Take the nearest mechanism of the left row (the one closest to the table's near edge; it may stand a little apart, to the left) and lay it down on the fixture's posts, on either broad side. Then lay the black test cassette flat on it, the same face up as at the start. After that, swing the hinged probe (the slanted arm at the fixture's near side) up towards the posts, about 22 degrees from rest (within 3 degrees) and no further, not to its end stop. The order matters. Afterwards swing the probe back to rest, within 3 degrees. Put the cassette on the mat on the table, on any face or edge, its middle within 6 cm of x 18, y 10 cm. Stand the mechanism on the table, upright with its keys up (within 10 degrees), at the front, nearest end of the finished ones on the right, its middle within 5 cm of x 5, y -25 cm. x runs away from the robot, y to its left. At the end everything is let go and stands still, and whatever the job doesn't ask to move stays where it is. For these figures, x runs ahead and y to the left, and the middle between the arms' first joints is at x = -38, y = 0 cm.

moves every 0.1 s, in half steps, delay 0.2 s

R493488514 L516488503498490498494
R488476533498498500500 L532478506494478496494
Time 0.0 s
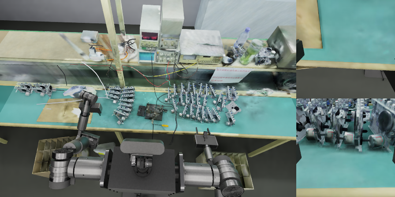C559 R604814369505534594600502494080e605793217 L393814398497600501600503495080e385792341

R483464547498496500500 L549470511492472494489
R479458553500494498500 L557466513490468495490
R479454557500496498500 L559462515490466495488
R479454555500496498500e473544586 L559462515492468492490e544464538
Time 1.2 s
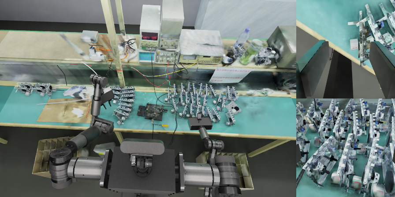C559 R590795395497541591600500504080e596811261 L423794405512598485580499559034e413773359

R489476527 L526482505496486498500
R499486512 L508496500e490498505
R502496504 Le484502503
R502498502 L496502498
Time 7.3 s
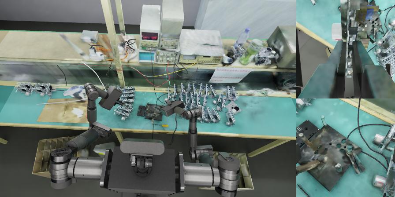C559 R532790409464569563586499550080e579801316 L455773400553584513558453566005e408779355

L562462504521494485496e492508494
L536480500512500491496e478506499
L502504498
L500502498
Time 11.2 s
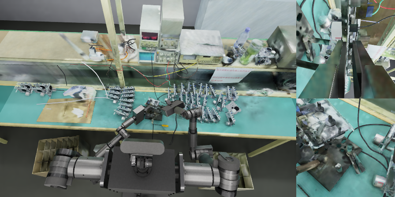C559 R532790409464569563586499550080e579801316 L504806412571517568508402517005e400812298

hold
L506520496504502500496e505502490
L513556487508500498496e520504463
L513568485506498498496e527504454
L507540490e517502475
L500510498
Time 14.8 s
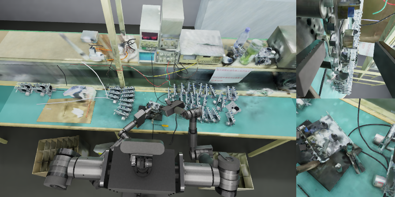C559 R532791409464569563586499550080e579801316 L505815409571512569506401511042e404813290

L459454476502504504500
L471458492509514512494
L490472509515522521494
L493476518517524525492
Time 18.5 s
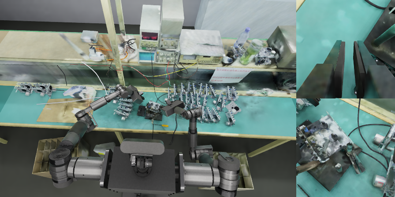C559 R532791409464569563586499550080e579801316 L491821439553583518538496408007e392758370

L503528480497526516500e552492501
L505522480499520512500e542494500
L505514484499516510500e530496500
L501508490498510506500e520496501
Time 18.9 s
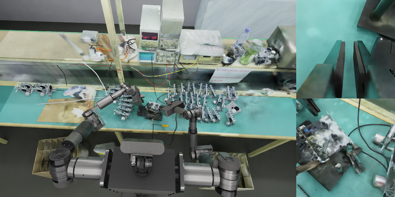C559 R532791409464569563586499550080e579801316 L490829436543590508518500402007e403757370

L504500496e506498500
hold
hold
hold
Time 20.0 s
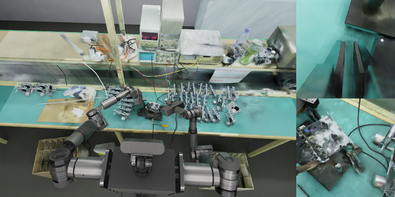C559 R532791409464569563586499550080e579801316 L492837434540591505512500401007e409756370

hold
hold
hold
L497502488
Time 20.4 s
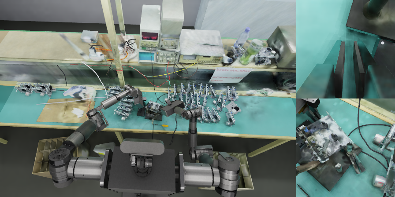C559 R532791409464569563586499550080e579801316 L493836434540591505511501401007e409756370

L495500476
L490502472
L493504484e493542480
L493504484e499548474
L502504470
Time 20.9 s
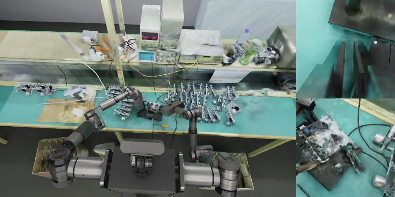C559 R532791409464569563586499550080e579801316 L491836431540592506511501401007e405759369

L496502468
L493502480
L493504482e495532480
L493502476e495538476
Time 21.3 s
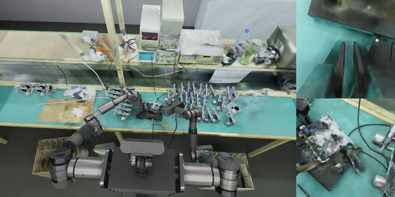C559 R532791409464569563586499550080e579801316 L491836426541591505511501401007e403766365

L498502470
L497502480
L495502482
L493502474
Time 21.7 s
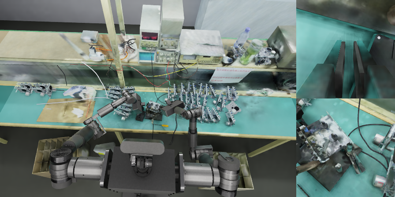C559 R532791409464569563586499550080e579801316 L490836421541591505511501401007e401772362

L492502470e493534474
L493504482e501530478
L501504486
L499500486
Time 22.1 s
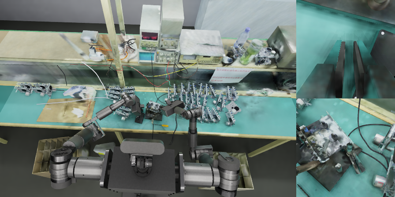C559 R532791409464569563586499550080e579801316 L488837417539592506511501401007e398776359

L497498490
L500494498
L500468498500496500500
L498442494500492500500e500500498
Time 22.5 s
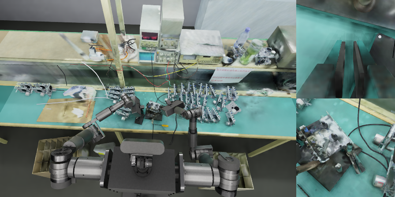C559 R532791409464569563586499550080e579801316 L488836414540591505511501401007e398778358

L497454488502482498507e497522482
L499474478504470496507
L496484470502468496512
L494486470502468498510
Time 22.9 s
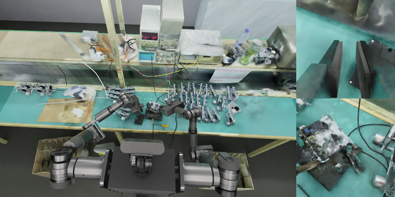C559 R532791409464569563586499550080e579801316 L487827413540591511523502403012e398780356

L494486470502470498512
L496486470502470498510
L496486470502468498512e524538459
L498484468502470496510e530536456
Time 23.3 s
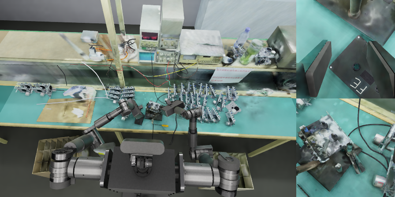C559 R532791409464569563586499550080e579801316 L485823408537590523547503412032e397787349

L502484468500468496512
L498484470500468496510
L500484470502470496513
L498486470502470498510
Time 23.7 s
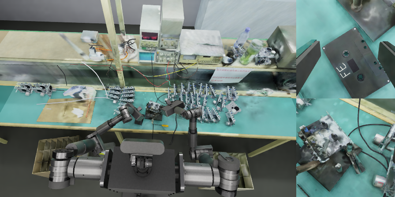C559 R532791409464569563586499550080e579801316 L484820402531589533569503427051e403794341

L500484470502468498512
L500482470502468496510e544518461
L500484472502474496510
L503488474500476496508
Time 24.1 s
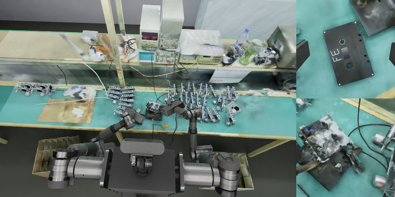C559 R532791409464569563586499550080e579801316 L482816397523588542585503447071e409797335

L501494486500486498500
L504498494
hold
hold
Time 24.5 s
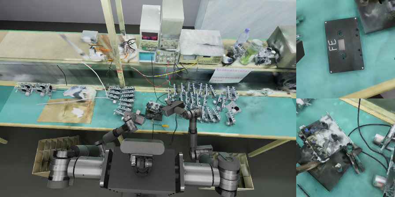C559 R532791409464569563586499550080e579801316 L482814393519587545591501459080e415800330

hold
L496526500500492500500e495510484
L490572497502474498500e487528453
L487582489502474498500e485532443
L491548486498490500500e490518469
L498514492
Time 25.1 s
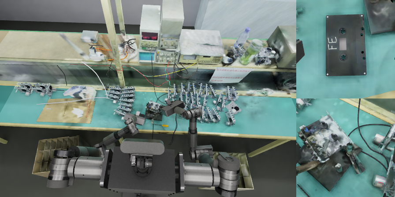C559 R532791409464569563586499550080e579801316 L481822393515586549596500470080e414802326

hold
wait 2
L500520504e490504497
L500558506e473508489
L496568504e471510488
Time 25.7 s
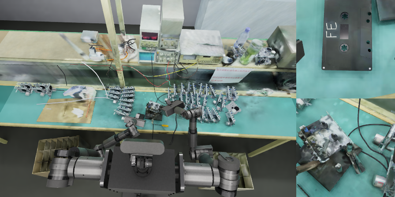C559 R532791409464569563586499550080e579801316 L481827392514587548596500473080e412804322

L492538498e484506493
L496508498
hold
hold
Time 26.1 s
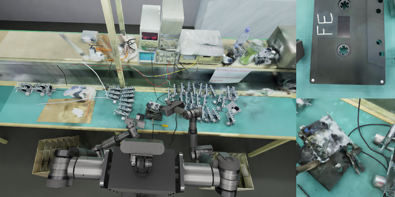C559 R532791409464569563586499550080e579801316 L480836393514586548596500473080e409805320

hold
L500502500
L500504500
L500504500500500500474
L500502500500500500474e509504485
L500500500500500500491e509504485
L502502498500500500491
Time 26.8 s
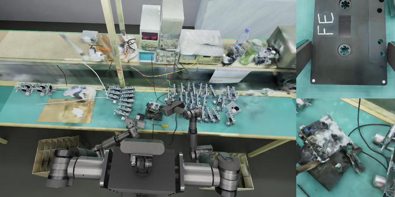C559 R532791409464569563586499550080e579801316 L481836393514586549596500473063e409805320

L500502500500500500491
L500470500
L500440500
L504424502
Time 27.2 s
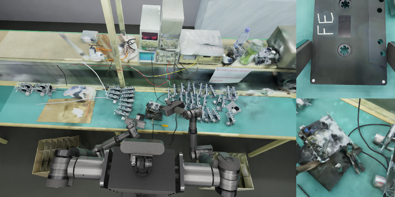C559 R532791409464569563586499550080e579801316 L480835393513587548596500474063e410806319

L504418504
L511426511502512498490
L519436519500524498490e518476537
L517452525498528498490
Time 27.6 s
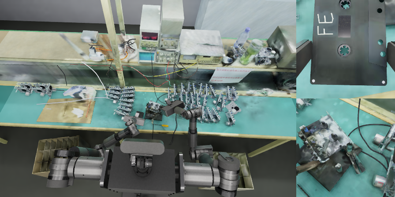C559 R532791409464569563586499550080e579801316 L480821392514587547596500472063e414802324

L522464527498530498490
L518472527500530500490
L518472529500530498490
L518472529498532498490e473464560
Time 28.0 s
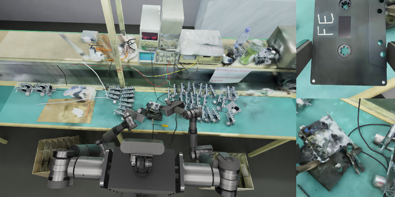C559 R532791409464569563586499550080e579801316 L485812396525588541587498450063e415797333

L516472529498532500490e472458564
L512470533500530500490
L516470531498530498490
L518472529498532500490e481450555
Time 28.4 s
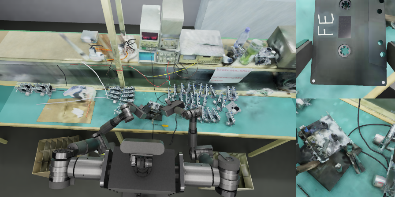C559 R532791409464569563586499550080e579801316 L490807400535588531571496430063e411790345

L518470529500532500490e477444557
L514470533500530500490
L516472531498530498490
L518474527498528498490
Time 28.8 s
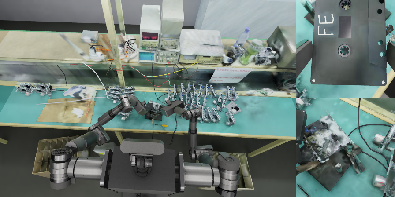C559 R532791409464569563586499550080e579801316 L494802405542589519551494414063e408780355

L515474525500524500490e494446538
L509484516500512500490e491464525
L499494510
hold
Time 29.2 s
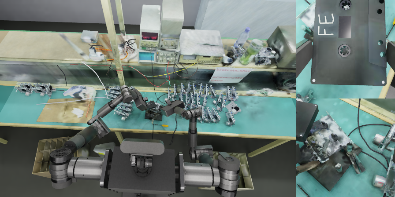C559 R532791409464569563586499550080e579801316 L497797410545589509534492406063e407770362

hold
L506506502500504500490e502500500
L518518507500512500490e506488506
L529532512498520500490e511474515
L533540518496524500490e517462521
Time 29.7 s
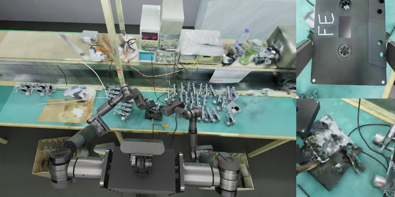C559 R532791409464569563586499550080e579801316 L498798411545589508531492405063e407767364

L530542526498524500490e521454523
L524540535498520500490e521450523
L516536535500514500490e521452519
L508524534502510500490e515464513
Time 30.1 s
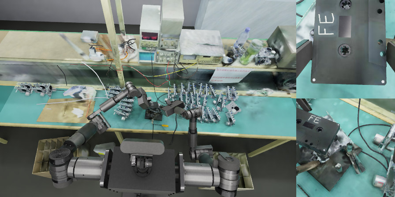C559 R532791409464569563586499550080e579801316 L504807415546589497513490401063e410760368

L501516522e510476507
L503504510e504492504
hold
hold
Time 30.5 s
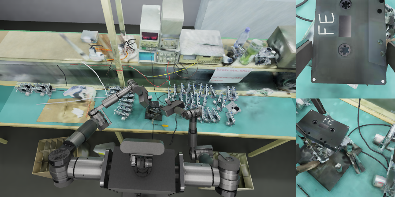C559 R532791409464569563586499550080e579801316 L506812420545589494508490401063e413753371

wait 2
L502504498
L502508498
L500510500
L500508500
L500506500500500498515
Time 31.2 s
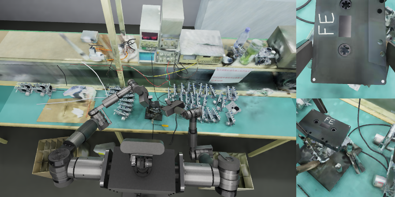C559 R532791409464569563586499550080e579801316 L506812421546589495507491401063e413753371

L500502500500500498515
L498502500500500500505
hold
hold
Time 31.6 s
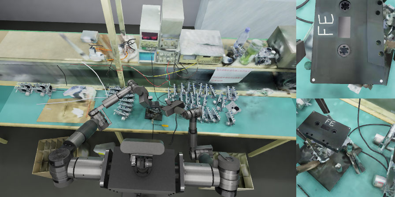C559 R532791409464569563586499550080e579801316 L506813420546589495507491401077e413754370

hold
L494472502
L490444505
L459436522
L430438536
L426446538
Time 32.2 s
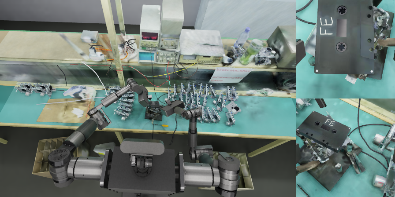C559 R532791409464569563586499550080e579801316 L504807420546589494506490401077e411751372

L432452534
L461474520
L488492509
hold
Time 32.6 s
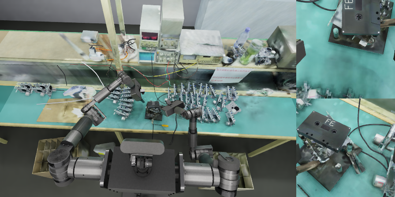C559 R532791409464569563586499550080e579801316 L490796427546589494507490401077e403746374

hold
hold
R496504498498502500500e498500500
R486516493492506500500e492500498
R473530485488510501500e482500497
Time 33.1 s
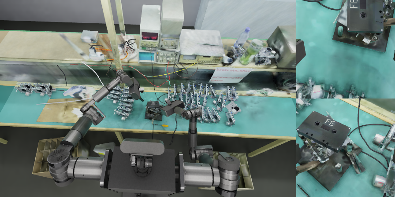C559 R532791409464569563587500550080e579801316 L489795428546589495507491401077e402745375

R461540480484516501500e474500495
R452550473482522499500e468498496
R448552467482526497500e464496494
R448550463484528495500e460496494
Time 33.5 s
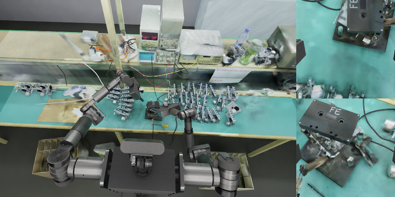C559 R526798405471576559592505539080e575800316 L489795428546589495507491401077e402745375

R450542461488530493500e460494494
R454536461492532492500e459494492
R458528464498530494500e461494490
R464520468502528494500e465494490
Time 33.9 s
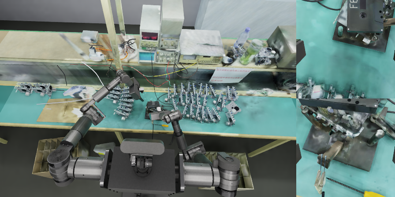C559 R517809398488583555599505515080e567800314 L489795428546589495507491401077e402745375

R470512472504526494500e470494494
R475506477506522496500e476494493
R483502483506516498500e482496495
R489500491504508500500e490498497
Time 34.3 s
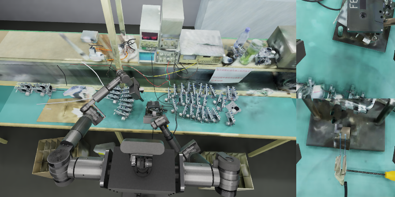C559 R511813391504582557600501492080e560798313 L489795428546589495507491401077e402745375

R494498496e496500498
hold
hold
hold
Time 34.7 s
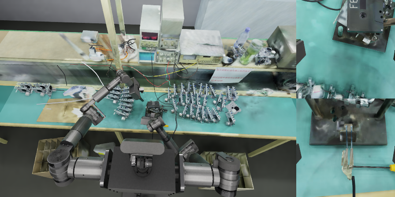C559 R509813390508581558599501486080e558798312 L489795428546589495507491401077e402745375

hold
R503518514e508502502
R510550537e524506507
R516556539e528508506
R513530519e514504503
R506506504
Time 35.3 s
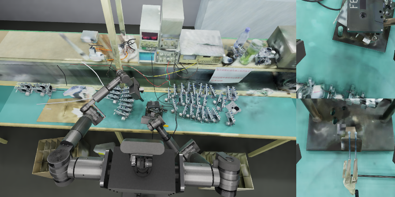C559 R510819394507581558599501486080e560799312 L489795428546589495507491401077e402745375

hold
hold
hold
R500500500500500500460
R500500500500500500460
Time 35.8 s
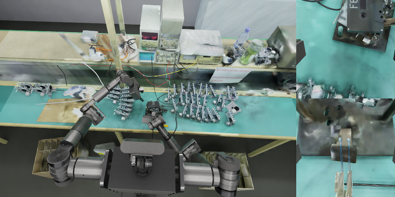C559 R511821396508581558599500486080e562799313 L489795428546589495507491401077e402745375

R500500500500500500460
R500500500500500500468
R500500500500500500484
R500500500500500500494
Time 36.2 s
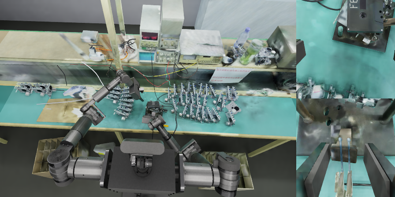C559 R511821396508581558599500486024e562799313 L489795428546589495507491401077e402745375

R500500500500500500494
R500502500500500498494
R500502500500500500504
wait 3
R503494510484500501500
R503490518468500504500
R501486520476502505500
R501488514486502505500e511472549
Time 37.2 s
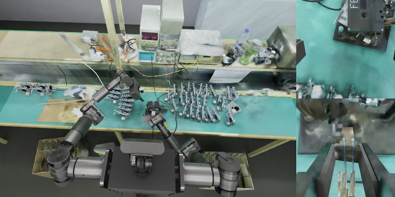C559 R511821396507586551599500487019e561797316 L489795428546589495507491401077e402745375

R501494510490500503500e521476547
R507494516492500500500
R503496510492500500500
R500496508492500500500
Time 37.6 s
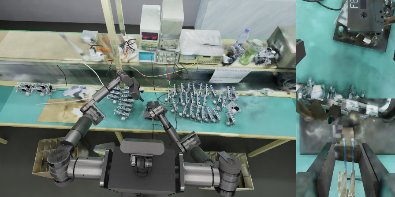C559 R511820398505592540599501487019e561790326 L489795428546589495507491401077e402745375

R500496504494500502500e514484527
R500496504496502502500e520484529
R507500510494502500500
R503500510494500500500
